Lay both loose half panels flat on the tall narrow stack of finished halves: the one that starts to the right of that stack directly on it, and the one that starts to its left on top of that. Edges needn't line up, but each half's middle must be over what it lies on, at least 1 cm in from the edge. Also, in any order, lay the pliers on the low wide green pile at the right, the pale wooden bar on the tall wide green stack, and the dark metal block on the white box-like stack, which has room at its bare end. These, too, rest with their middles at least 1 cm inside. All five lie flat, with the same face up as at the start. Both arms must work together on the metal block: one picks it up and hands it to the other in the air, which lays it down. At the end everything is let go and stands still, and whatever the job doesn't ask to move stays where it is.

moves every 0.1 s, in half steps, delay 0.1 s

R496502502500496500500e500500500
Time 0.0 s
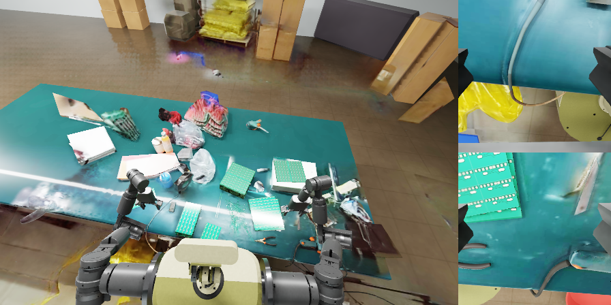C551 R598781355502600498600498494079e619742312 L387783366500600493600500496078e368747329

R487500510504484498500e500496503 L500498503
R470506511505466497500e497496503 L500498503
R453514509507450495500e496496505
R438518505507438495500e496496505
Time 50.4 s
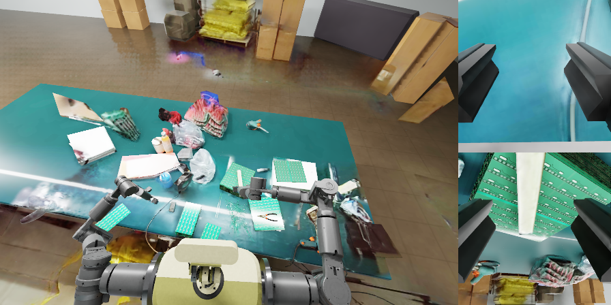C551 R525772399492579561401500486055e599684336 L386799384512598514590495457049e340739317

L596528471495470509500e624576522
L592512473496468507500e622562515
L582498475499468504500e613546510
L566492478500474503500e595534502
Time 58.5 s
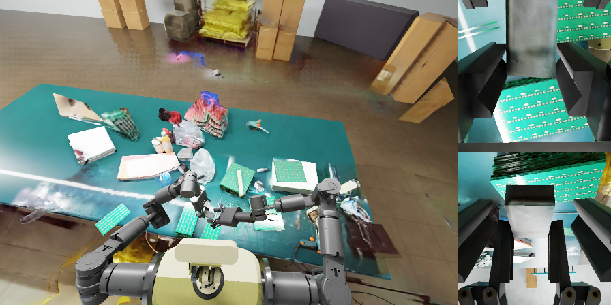C551 R478763348435570529458499409055e600679335 L470765352512599494459499409034e408723345

hold
hold
R500500500500500500460
R500500500500500500460
R500500500500500500460
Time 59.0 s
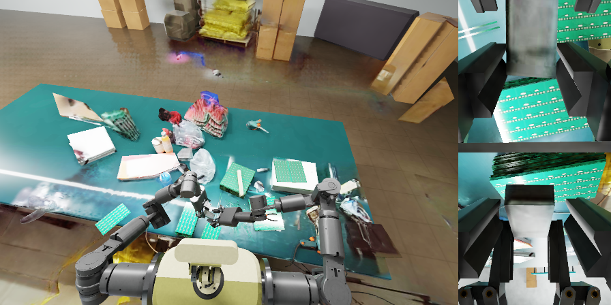C551 R478763348435570530458499409031e600679335 L470765352511599493458499409034e408723345

R500500500500500500470
R500500500500500500470
R498500499500500500470
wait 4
L500500500500500500523
L500500500500500500523
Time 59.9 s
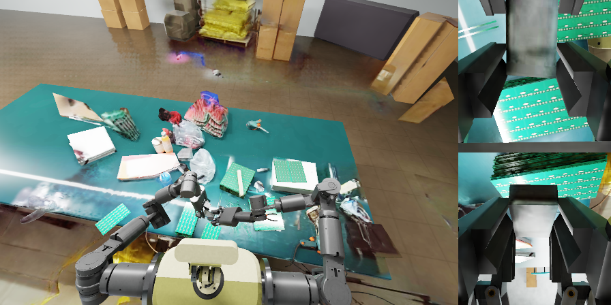C551 R478763348435570530458499409031e600679335 L470765352511599493458499409034e408723345

L500500500500500500522
L500500500500500500509
hold
hold
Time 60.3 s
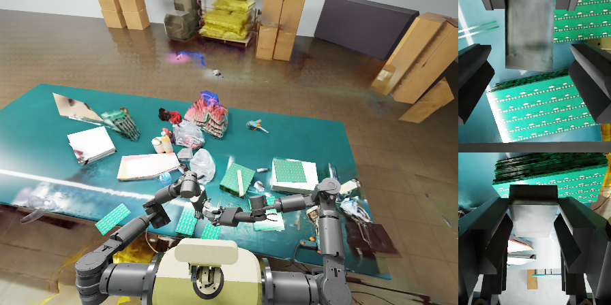C551 R479764348436571530458499409031e600679335 L470765352512599494459499409054e408721345

hold
L496470502
L492440503
L490430505
L490430505e493436518
L496458502e488456514
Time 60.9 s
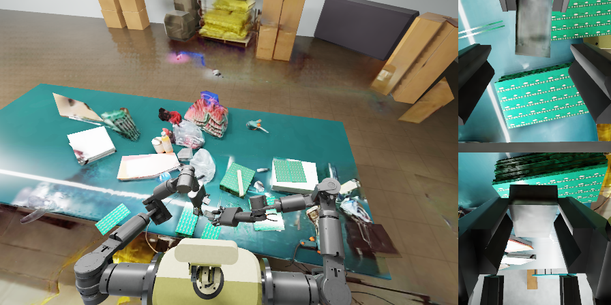C551 R479764348436571530458499409031e600679335 L469751353512599494459499409054e409715347

L499488502
hold
hold
R515502526499506502490e513502498
R557510591499524502490e540504490
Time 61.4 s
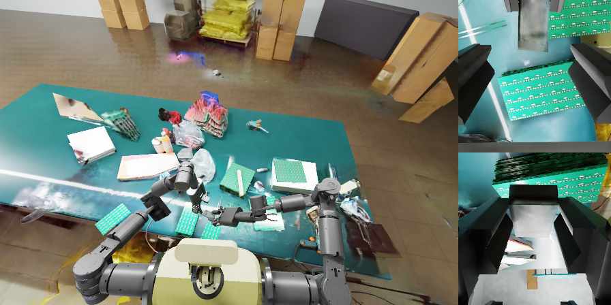C551 R479764349435570530457498410031e604679334 L468749353512599494459500409054e408710348

R623522671496548502490e574508479
R699536728495566503490e602512464
R783548750495580503490e622516446
R687530644497550500490e574510463
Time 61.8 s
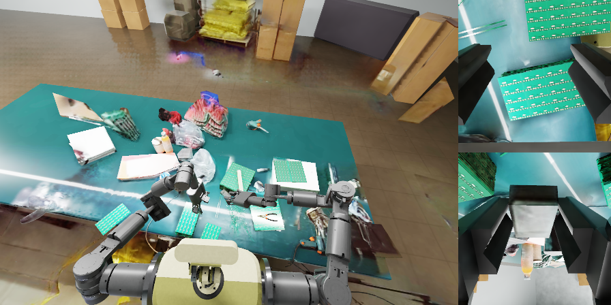C551 R518769395453570554422496438031e619681328 L468749353512599494459500409054e408710348

R734534624497554500490e574510453
R865546646499578502490e605514424
R778538593500556497490e575510443
R767532544501552498490e562510443
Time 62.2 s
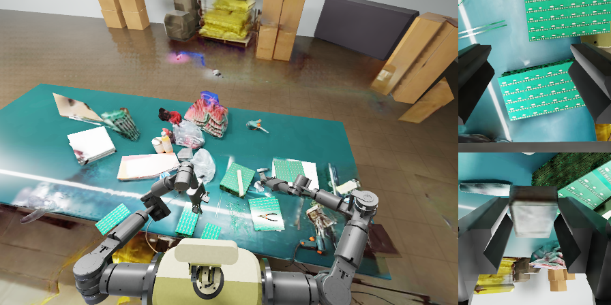C551 R575780417481572567403497476031e638683315 L468749353512599494459500409054e408710348

R869542524500568497490e577512416
R768530503500546494490e554506440
R712520474501538496490e540506447
R734516463502542494490e539506442
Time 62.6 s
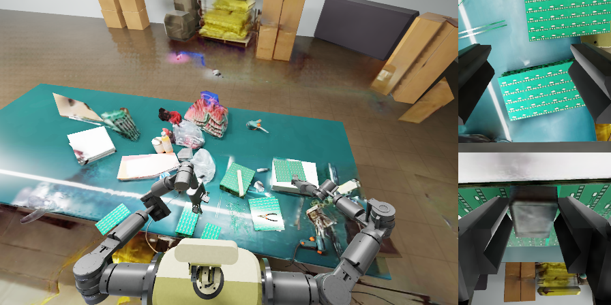C551 R628783421505570572401497510030e649685303 L468749353512599494459500409054e408710348

R697516458500534494490e530504452
R569506480500512500490e511502481
R508498499
hold
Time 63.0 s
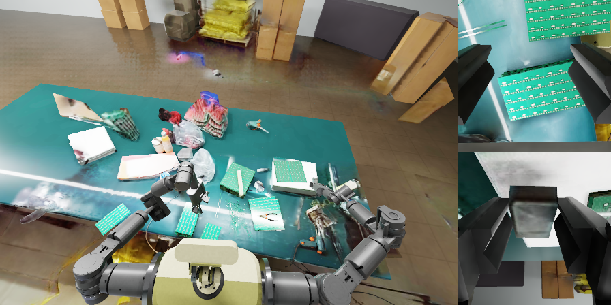C551 R655787414519571568404500526030e653686297 L468749353512599494459500409054e408710348

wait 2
R500512500
R501524498
R500522500
R500512500500498500526
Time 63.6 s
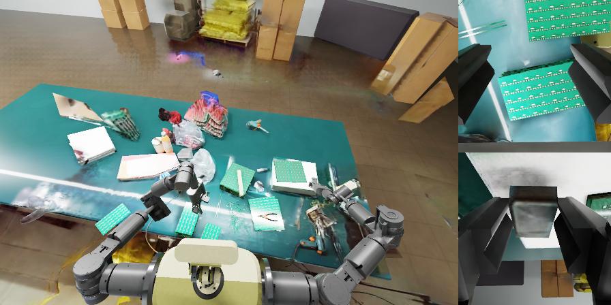C551 R655790413519571568403500526030e652687298 L468749353512599494459500409054e408710348

R500502500500500500526
R500500500500500500524
R500500500500500500508
hold
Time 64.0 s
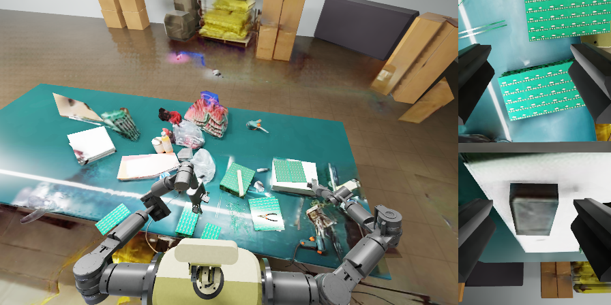C551 R655790414518570569403500526054e652687298 L468749353512599494459500409054e408710348

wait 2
R501474498
R500444500
R494420474
R486408446
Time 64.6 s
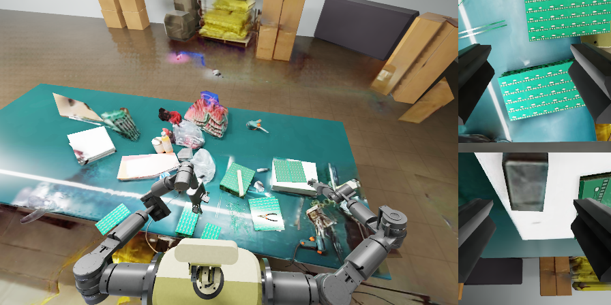C551 R653779413517570569403499525054e654683295 L468749353512599494459500409054e408710348

R496444462
R502482491
hold
hold
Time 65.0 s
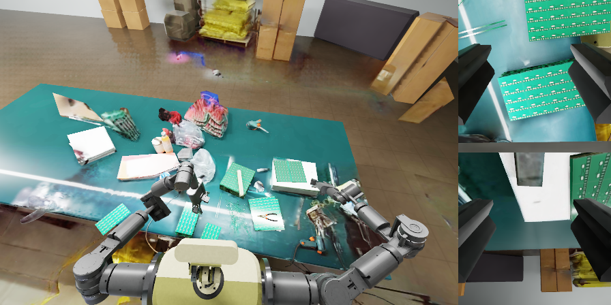C551 R653771408518569570403499526054e656679288 L468749353512599494459500409054e407711348

hold
L501504496497500497500e496506499
L503518484490500494500e487524497
L505538467476498488500e477548493
L507550448466498481500e464570487
L509558434456496475500e451588477
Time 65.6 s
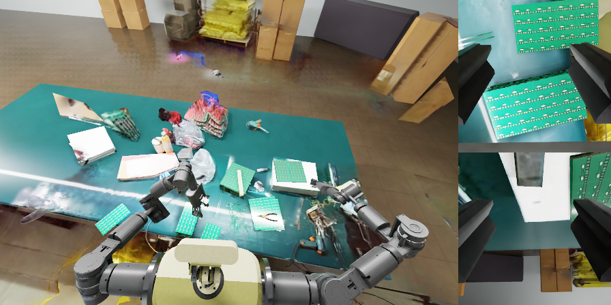C551 R653771408518569570403499526054e656679288 L470756347521596479459489409054e403720346

L510558424448492471500e443604465
L508552417444486468500e434614448
L506542416441480465500e425618431
L502534420439476464500e422616412
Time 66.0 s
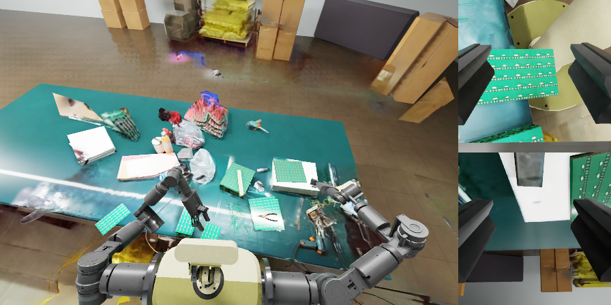C551 R653771408518569570403499526054e656679288 L472766330545572448462463415054e389742335

L497524429441470465500e418610396
L488516443442464466500e413596381
L478512458444460468500e413580368
L469512471447458473500e417562363
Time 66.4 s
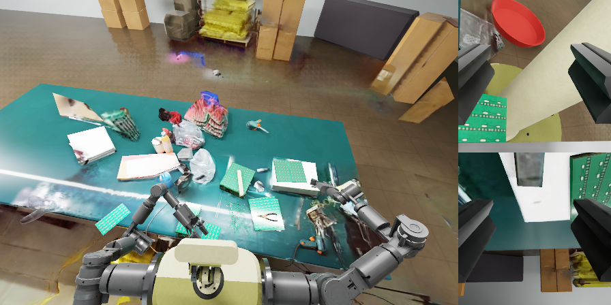C551 R653771408518569570403499526054e656679288 L470770317574532441469438428054e372761312

L460514482452458480500e420542363
L452516491456458484500e423522366
L447520497461458487500e428508372
L445522500466462494500e436494384
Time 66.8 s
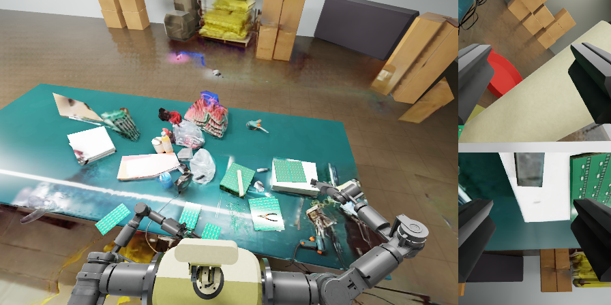C551 R653771408518569570403499526054e656679288 L461773315592504462480421443054e356768285

L446520501470466498500e444484399
L452518501477472499500e454480416
L459518499482478500500e464480435
L467514501487484500500e474482454
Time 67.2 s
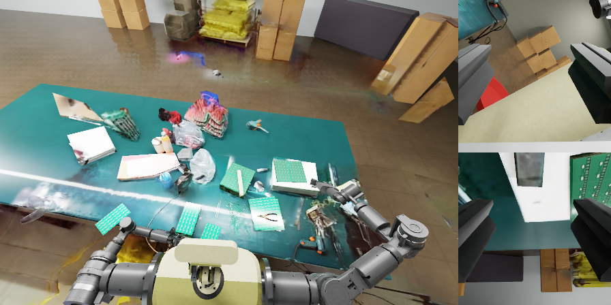C551 R653771408518569570403499526054e656679288 L451776316598498482490412454054e347765268

L482508500493490502500e484488473
L494502500e493494489
hold
hold
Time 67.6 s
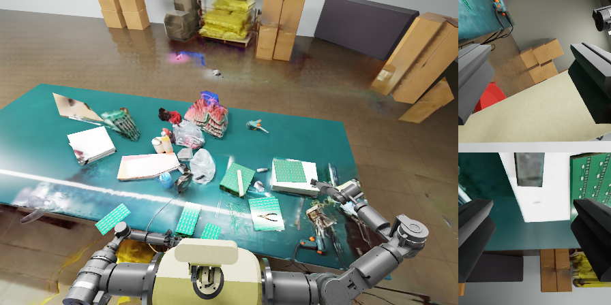C551 R653771408518569570403499526054e656679288 L449777316599498486492410456054e344763262

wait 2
L503510500491494495500e502500489
L507544501472478489500e503498460
L504594498452460488500e503490426
L494640482439450495500e503484410
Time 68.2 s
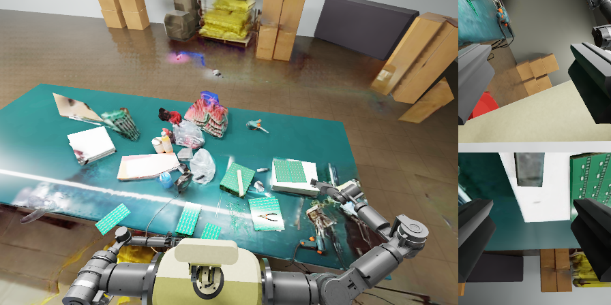C551 R653771408518569570403499526054e656679288 L449787317600492504493404472054e344762255

L483656462441454505500e503480416
L483616459459470507500e501484443
L493548481483488504500e501492477
L500508497
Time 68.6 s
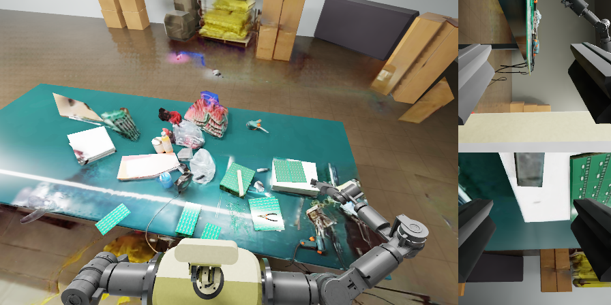C551 R653771408518569570403499526054e656679288 L447810310596500528499400501054e344759243

hold
hold
hold
L510500503500500500493
L522500508500500500493
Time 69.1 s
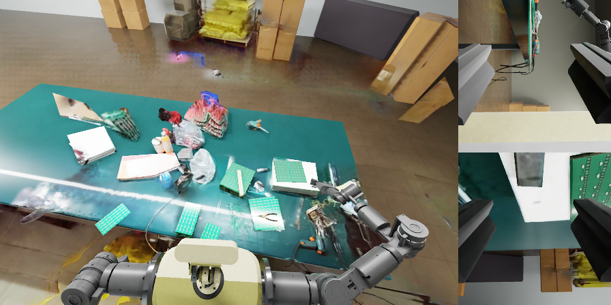C551 R653771408518569570403499526054e656679288 L447810311596500528499400501054e345760243

L526500512500500500494
L526498512
L521498510
L522500508
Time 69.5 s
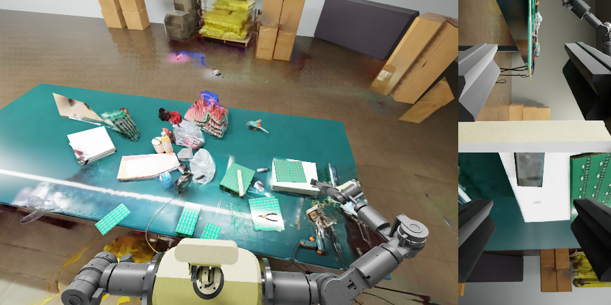C551 R653771408518569570403499526054e656679288 L452810313596500528499400501047e347761244

L525500508
L525500511
L526500512
L522498508
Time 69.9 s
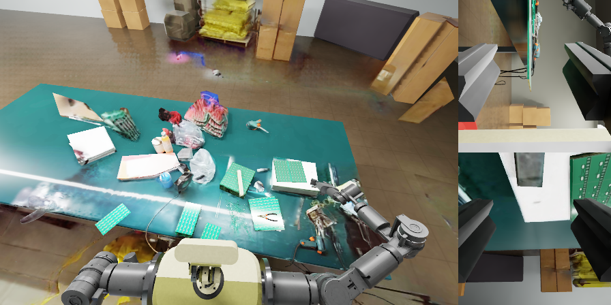C551 R653771408518569570403499526054e656679288 L458810315596500528499400501047e348763245

L510498503500500500460
L502500501500500500460
L500500500500500500463
L500500500500500500483
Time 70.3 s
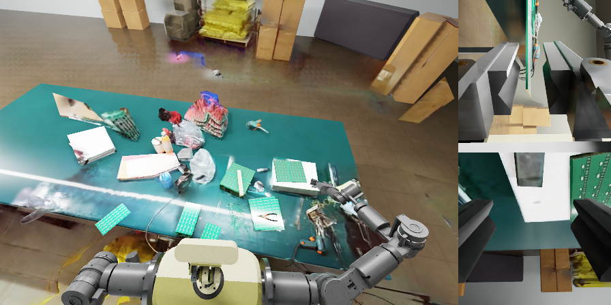C551 R653771408518569570403499526054e656679288 L459810315596500528499400501002e349763246

hold
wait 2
L485462493
L470424482
L463414476
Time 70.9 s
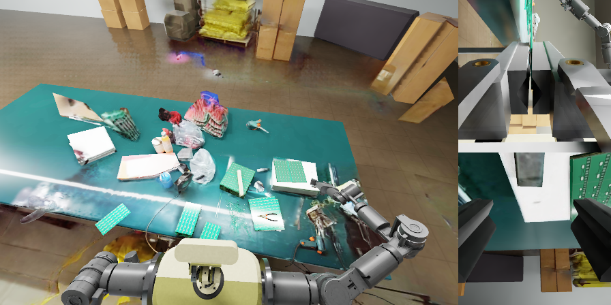C551 R653771408518569570403499526054e656679288 L457801314596499528499400500002e345760243

L464414474
L480452486
L494490495
hold
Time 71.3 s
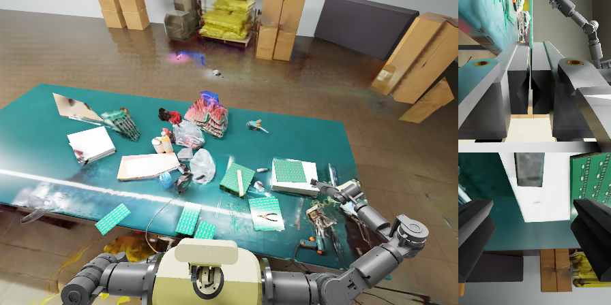C551 R653771408518569570403499526054e656679288 L452790311596499528499400500002e337751237

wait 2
L486492522500486497498e514496475
L444480565501454496498e537482423
L396480588500432500498e554464388
L399492563496444502498e547464408
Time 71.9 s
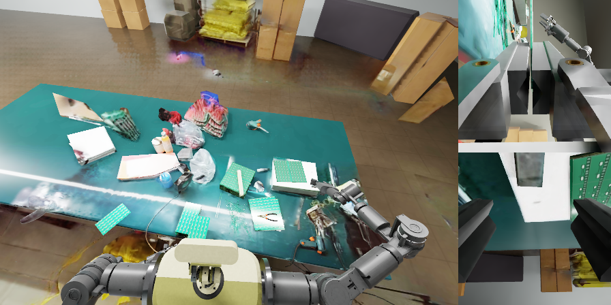C551 R653771408518569570403499526054e656679288 L441787323584498554499400499002e341749229

L451500524497476500498e521482460
L490500505
hold
hold
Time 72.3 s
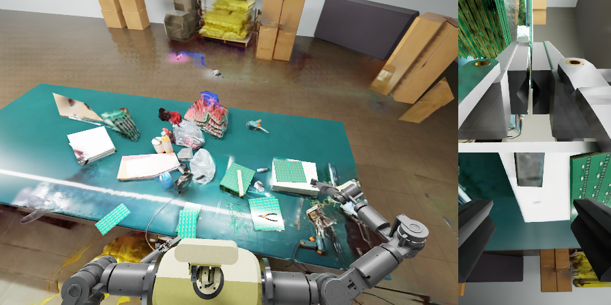C551 R653771408518569570403499526054e656679288 L435788326578500563499400500002e346746220

hold
L500512500
L500522500
L500520500
L500508500500500500540
L500500500500500500540
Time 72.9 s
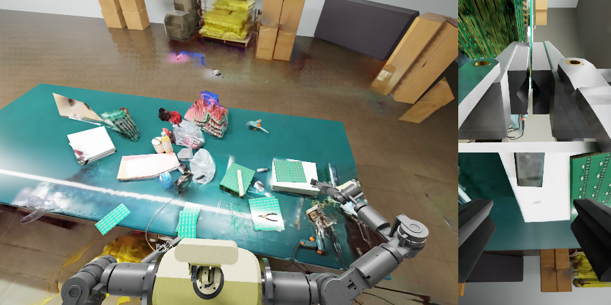C551 R653771408518569570403499526054e656679288 L434792326577500563499400501008e347747221

L500500500500500500538
L500500500500500500518
L500500500500500500506
hold
